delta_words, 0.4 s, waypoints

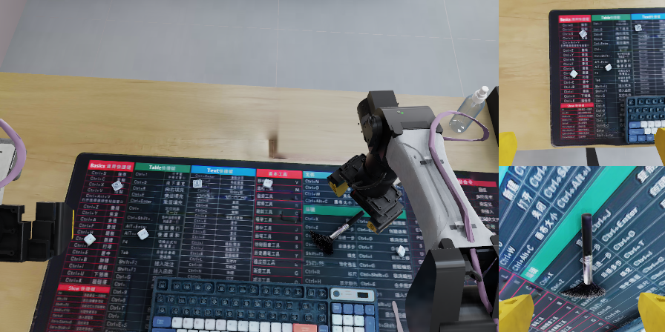R 203 768 330, -8 99 -7, 62 0 -78, 72. L -279 539 212, 5 88 47, 100 -2 -5, 94. Camera 852, 1 88 47, 100 -1 0

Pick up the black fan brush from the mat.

R down 88 near 2 tipnear 9 ccw 2 tipleft 11 close 1 L right 0
